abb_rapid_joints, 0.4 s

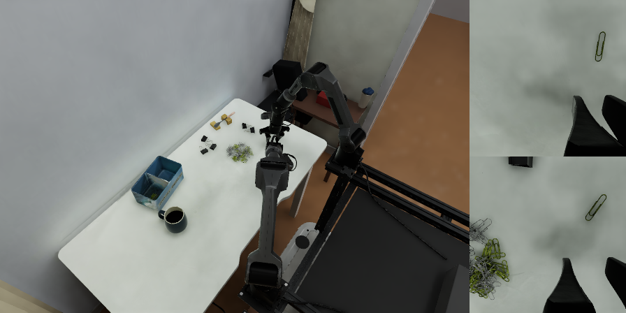R joints -9 133 -61 7 21 27, 349 -341 39, 5 3 -100, -67 -74 -6, 41. L joints -60 148 -106 2 50 57, 224 -117 48, 0 -3 -100, -87 49 -1, 25. Camera -98 575 1120, 38 -51 -77, -80 -60 0
T_ROB_R: MoveAbsJ [-8.8,132.6,-60.8,6.7,21.2,26.7], vmax, fine, tool0;
T_ROB_R: g_MoveTo 41.1;
T_ROB_L: MoveAbsJ [-60.0,148.4,-106.5,1.9,50.4,56.8], vmax, fine, tool0;
T_ROB_L: g_MoveTo 24.6;

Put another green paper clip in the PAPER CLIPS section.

T_ROB_R: MoveAbsJ [-14.0,137.5,-72.3,3.9,28.1,42.1], vmax, fine, tool0;
T_ROB_R: g_MoveTo 41.8;
T_ROB_L: MoveAbsJ [-64.3,152.8,-112.3,2.9,53.7,52.5], vmax, fine, tool0;
T_ROB_L: g_MoveTo 26.1;
